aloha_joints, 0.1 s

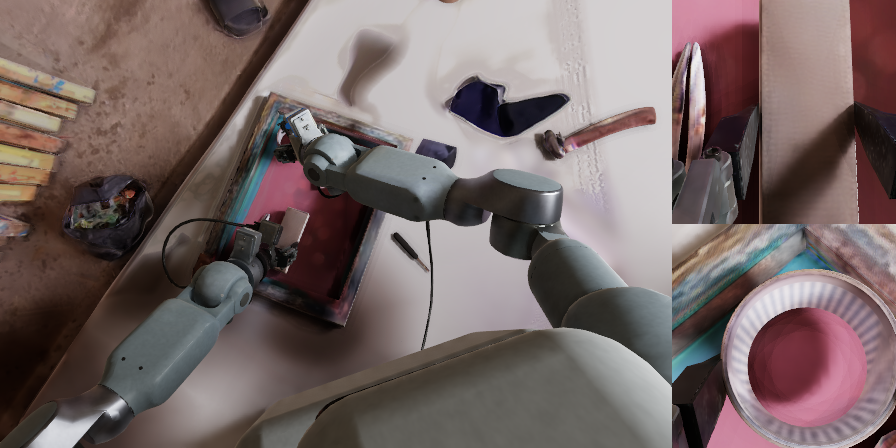R joints -25 79 -42 53 71 -23 30, 593 -21 52, 54 12 -84, 22 -98 0, 82. L joints 43 -50 41 -84 -54 24 -7, 375 71 38, 34 -42 -84, -62 -77 13, 51. Camera 129 35 1206, 21 -7 -98, -32 -95 0
[0.750, -0.867, 0.721, -1.470, -0.934, 0.411, -0.125, 0.51, -0.440, 1.370, -0.725, 0.926, 1.235, -0.405, 0.523, 0.81]

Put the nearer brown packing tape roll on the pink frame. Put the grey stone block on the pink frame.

[0.730, -0.873, 0.756, -1.451, -0.950, 0.382, -0.124, 0.10, -0.440, 1.383, -0.731, 0.896, 1.228, -0.392, 0.506, 0.40]
